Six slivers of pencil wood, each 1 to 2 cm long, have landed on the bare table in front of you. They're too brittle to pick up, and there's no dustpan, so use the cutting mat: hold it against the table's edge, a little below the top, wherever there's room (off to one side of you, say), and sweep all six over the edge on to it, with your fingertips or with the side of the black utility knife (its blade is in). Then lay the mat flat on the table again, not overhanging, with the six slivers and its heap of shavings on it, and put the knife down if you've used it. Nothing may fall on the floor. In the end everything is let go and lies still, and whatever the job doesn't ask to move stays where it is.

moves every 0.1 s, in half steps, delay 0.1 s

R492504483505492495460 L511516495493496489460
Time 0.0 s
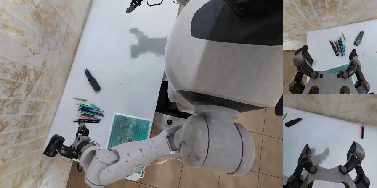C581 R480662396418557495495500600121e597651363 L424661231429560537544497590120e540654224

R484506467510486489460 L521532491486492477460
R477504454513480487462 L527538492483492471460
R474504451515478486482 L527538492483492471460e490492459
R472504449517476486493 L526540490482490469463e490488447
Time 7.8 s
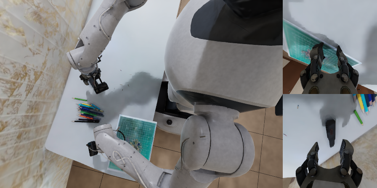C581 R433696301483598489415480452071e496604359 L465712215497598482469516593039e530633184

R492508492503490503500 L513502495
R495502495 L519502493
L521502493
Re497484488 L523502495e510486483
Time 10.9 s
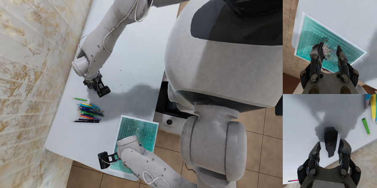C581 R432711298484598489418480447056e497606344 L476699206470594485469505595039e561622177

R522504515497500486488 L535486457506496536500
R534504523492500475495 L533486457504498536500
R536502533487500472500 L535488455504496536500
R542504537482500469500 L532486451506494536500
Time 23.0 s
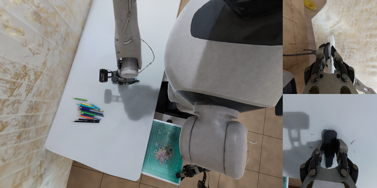C581 R467711306463593500498499600039e494590355 L551711167409511461487401504002e586641233

R505500460 L498500500
R502498440
R504500437
R506500437
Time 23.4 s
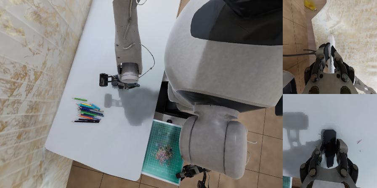C581 R467711299463593501499499600039e494592350 L551711167409511460487401504002e586641233

R506500437
R506500429
R506502422
R508502420e512534456
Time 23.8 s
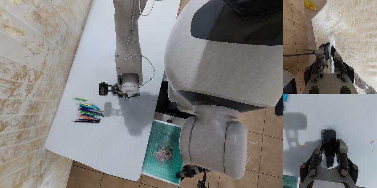C581 R467711286463593501499498600039e495595342 L551711167409511460487401504002e586641233

R506500447e509526475
R507502453
R504502448
R506500437499488502500
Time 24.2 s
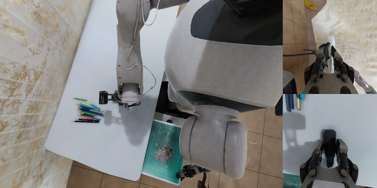C581 R468711276463593501499499600039e497600335 L551711166409511460487401504002e586641233

R505500435497478505500
R505500441497470507500
R507500441498466509500
R515500441497464507500
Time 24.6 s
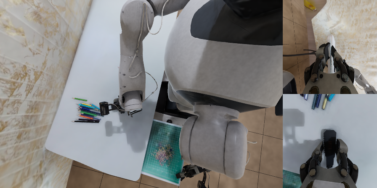C581 R467711263459591493480499598039e500602329 L551711166409511460487401504002e586641233

R521502440497464505500
R522502444496466507500
R524502445493466506500
R530502446495464505500
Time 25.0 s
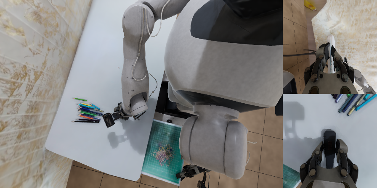C581 R470710251457588479455499589039e501607328 L551711166409511460487401504002e586641233

R531500448495464505500
R536500451493464504500
R535498455493464506500
R541500457493464506500
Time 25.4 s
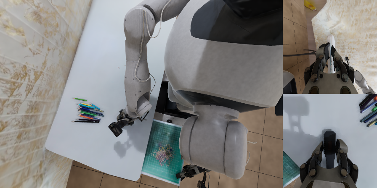C581 R475710240461584464432500574039e502610328 L551711166409511460487401504002e586641233

R546502458493464504500
R549502462493464504500
R549500466493464504500e504522509
R552502469495462503500e505522511
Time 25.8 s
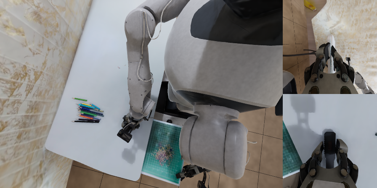C581 R484709231469580449415499552039e503611328 L551711166409511460487401504002e586641233

R553502473496464499500
R552502477498464499500
R551500480500464500500e507514503
R550500484500466502500e508522506
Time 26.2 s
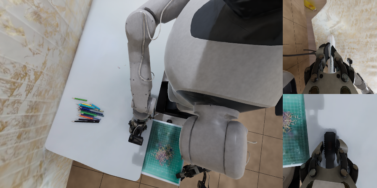C581 R496709225484579441403500526039e503613328 L551711166409511460487401504002e586641233

R556500485500468498500
R557502491500466498461
R556500493500466500461e507520504
R553500498500466502466e509528512
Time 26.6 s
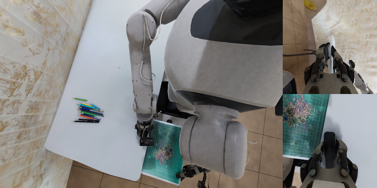C581 R507709222500579439400500499035e504615328 L551711166409511460487401504002e586641233

R557500499500468498466
R556500503500468498466
R557498505500466500490e508520506
R538478505500480500490e503522522
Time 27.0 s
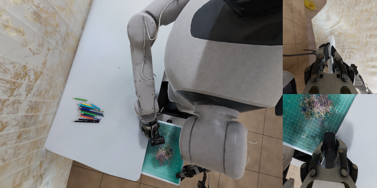C581 R519709223515579441403499474035e505618329 L551711166409511460487401504002e586641233

R523458501
R495454522498510499490
R474458545498520500490e482508574
R464462558500524500490e487514585
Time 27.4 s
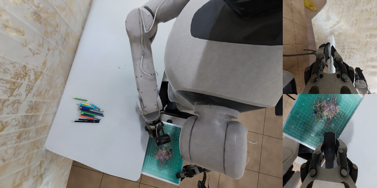C581 R522702226516579441404499473035e504619335 L551711166409511460487401504002e586641233

R478474538499518496490
R478474536500516498490
R468466547500520500490
R465462553500522500490
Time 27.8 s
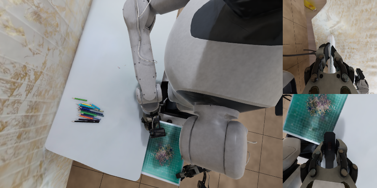C581 R516696235508579439401500488035e502620348 L551711166409511460487401504002e586641233

R474472539500516500490e500502551
R481478531498512500490e504506544
R482478529498514499490
R484482528500512498490
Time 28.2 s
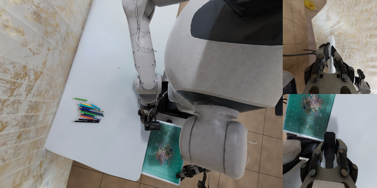C581 R511691243500579439400500499035e501619357 L551711166409511460487401504002e586641233

R485482522500510500490
R488486517500508500490
R491488514
R491490512500504500490
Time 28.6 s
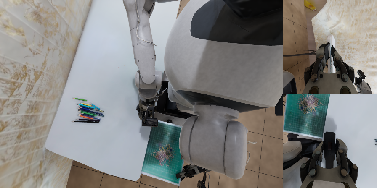C581 R509688247497579439400500506035e501618362 L551711166409511460487401504002e586641233

R490492511500506500490
R492492510
R494492510500504500490
R492492508500506502490
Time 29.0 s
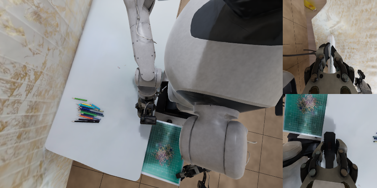C581 R507687249495579439400500509035e501618364 L551711166409511460487401504002e586641233

R495494505
R499496502
hold
hold
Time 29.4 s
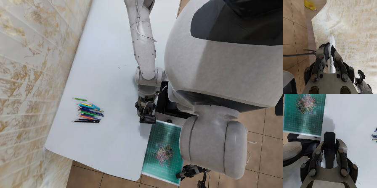C581 R506686250493579439401500511035e501617365 L551711166409511460487401504002e586641233

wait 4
R490504521509508494490
R483510543518518490490
R477510549521522491490
R478508548521522491490
R478508548520522489490
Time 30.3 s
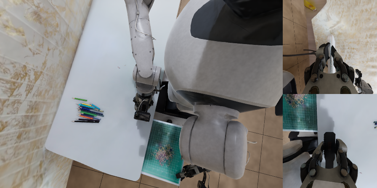C581 R503688259492587451403504524035e501616367 L551711166409511460487401504002e586641233

R478510548520520489490
R477510551521522491490
R475510551521522491490e504502507
R477510549520522489490e503504505
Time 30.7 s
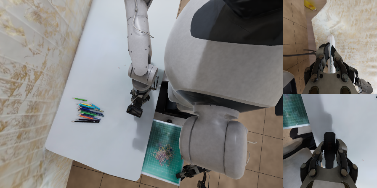C581 R499690270492594466408506539035e501614368 L551711166409511460487401504002e586641233

R477512549520524489490
R478512548519522492490
R477510549517522492490
R477510551515522494490
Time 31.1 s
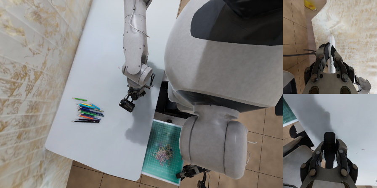C581 R495692280495598481416506555035e501614369 L551711166409511460487401504002e586641233

R475512551513522495490
R477512553511522495490
R475512553512524497490
R477512553510524500490
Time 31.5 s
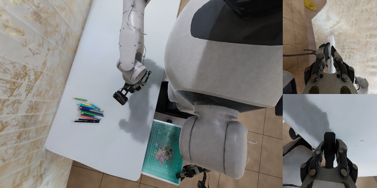C581 R490694291496600491427503568035e501613373 L551711166409511460487401504002e586641233

R477512553508524500490
R480512554506522501490
R479512552504522501490
R479512552503524503490
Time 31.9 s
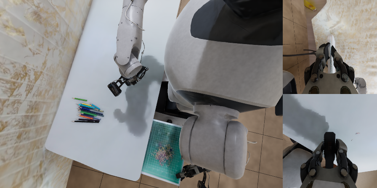C581 R485696301494600497439498579035e503613378 L551711166409511460487401504002e586641233

R481514552501524506490
R483514551499522506490
R481512552497522507490
R481512552496524509490
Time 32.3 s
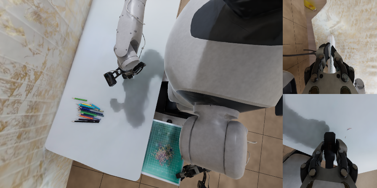C581 R481698311489599499454496588035e507614386 L551711166409511460487401504002e586641233

R481514552496524511490
R485514551494522512490
R483514551494522512490e554532545
R484514553494524512490e557534540
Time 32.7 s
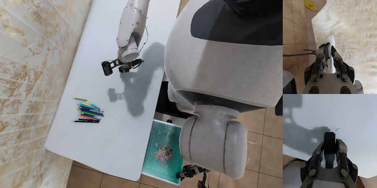C581 R476700322479598498469495595035e514616394 L551711166409511460487401504002e586641233

R490516552494526510490
R488516552494524512490
R486514553494524512490
R487518550494522510490
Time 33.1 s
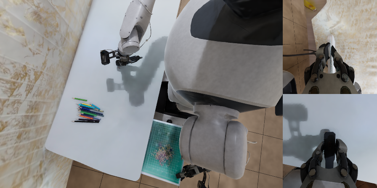C581 R471702332469595499486497599035e525622401 L551711166409511460487401504002e586641233

R493522541494520508490
R498518527497512505490
R503524514
R503528505
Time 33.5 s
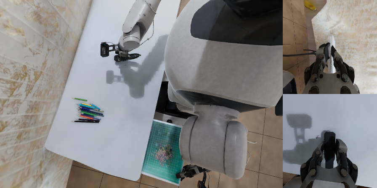C581 R469705339463593500497499600035e534627404 L551711166409511460487401504002e586641233

R504522501
R501518498e514522491
R504522499e518526490
R510524498
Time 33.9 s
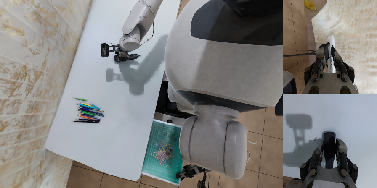C581 R468708340462593500497499600035e535630403 L551711166409511460487401504002e586641233

R510522500
R508518500500502498514
R506514501
R510510500
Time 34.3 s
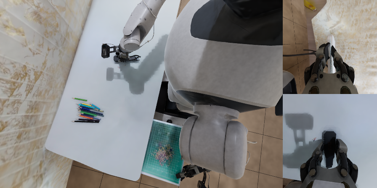C581 R468710340463593500498499600041e537632402 L551711166409511460487401504002e586641233

R512504497500500498493
R514504499500500498491e520516497
R512504499500500500494e519516495
R509506496
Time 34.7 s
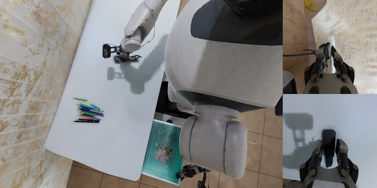C581 R470711340463593500499499600040e539633402 L551711166409511460487401504002e586641233

R505504497
R504502499
R504502499
R502504500
R502504500
R504504499
R504504499
R502504500
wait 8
R500500498
R496500499
R498500474
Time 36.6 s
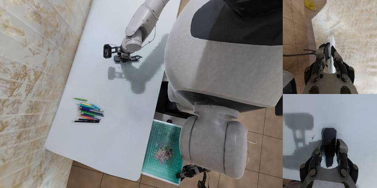C581 R470712340463593500499499600039e539634401 L551711166409511460487401504002e586641233

R501498451
R502496430e489538451
R501498424e505556435
R507502416
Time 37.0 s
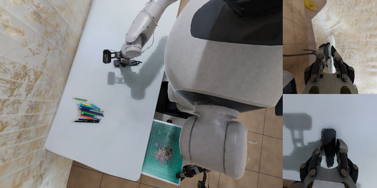C581 R470711331462593501498498600039e537639395 L551711166409511460487401504002e586641233

R509502442
R508500445
R502500438e506534437
R507500418
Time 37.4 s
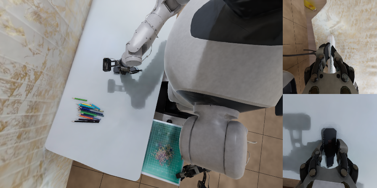C581 R470711320463593501499498600039e539646384 L551711166409511460487401504002e586641233

R507500441
R505498443
R501498436e505522433
R507500418
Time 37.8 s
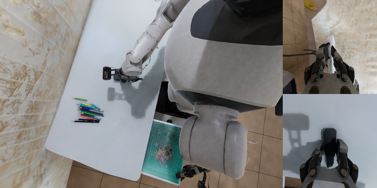C581 R471711308463593501499498600039e539651373 L551711166409511460487401504002e586641233

R507500443
R504498446
R503500436e513512425
R507498418e516512412
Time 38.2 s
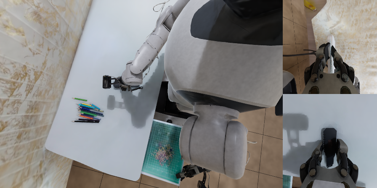C581 R471711296462593501499498600039e539654361 L551711166409511460487401504002e586641233

R509500440
R505498443
R501498436e515498425
R502496421e522496409
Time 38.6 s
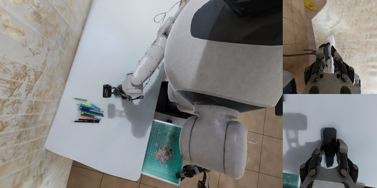C581 R471712284463593501499498600039e541655348 L551711166409511460487401504002e586641233

R511500440
R507498443498496499500
R500498467e503492469 Le500500502
R500496484e497496488 Le500500502
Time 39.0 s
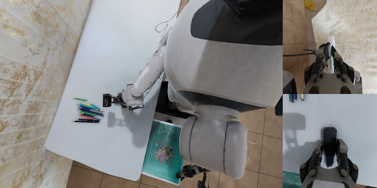C581 R472711272463593500497499600039e543653336 L551711166409511460487401504002e586641233

R500500467500498500500
R497498472e484490483 Le500500502
R500494463498496500500
R495496479e486492493 Le500500502
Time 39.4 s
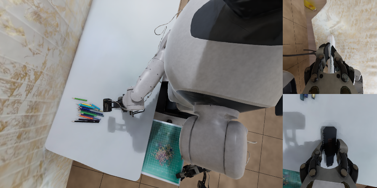C581 R473712267463593499496499600039e542652332 L551711166409511460487401504002e586641233

R499496467499482504500
R496494458500466510500
R503496450498462511500
R505496450498464511500
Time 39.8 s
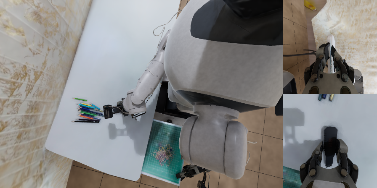C581 R473711259460591491479500598039e540651331 L551711166409511460487401504002e586641233

R509496451496464511500
R511496450496462511500
R516498455496464509500
R519498457496464509500
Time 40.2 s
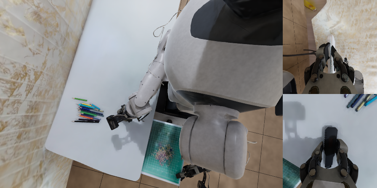C581 R475710248458588477453500588039e540651332 L551711166409511460487401504002e586641233

R521498460496464509500
R523496460494462508500
R528498461494462508500
R529498465494464508500
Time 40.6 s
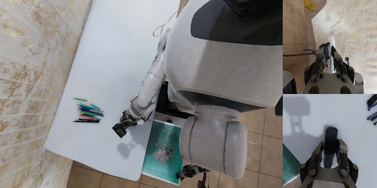C581 R480710238462584462430501572039e539651334 L551711166409511460487401504002e586641233

R533498467494464508500
R532496470492464508500e482498521
R537498473493462506500e478496522
R536498477495462505500
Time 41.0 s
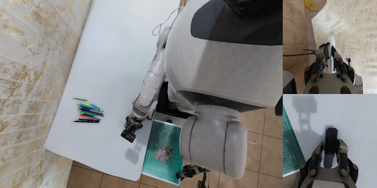C581 R488710230471580447413501550039e537651336 L551711166409511460487401504002e586641233

R540498478497464503500
R542500480499462502500
R546500485500462502500
R546500487500462502500
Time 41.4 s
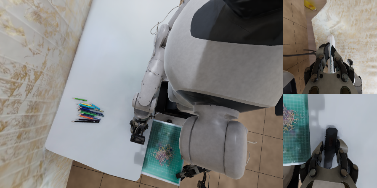C581 R498709226486578439403501523039e534650338 L551711166409511460487401504002e586641233

R553498488500462502461
R555498491500462502461
R559498496500462502465
R558498501500462502465
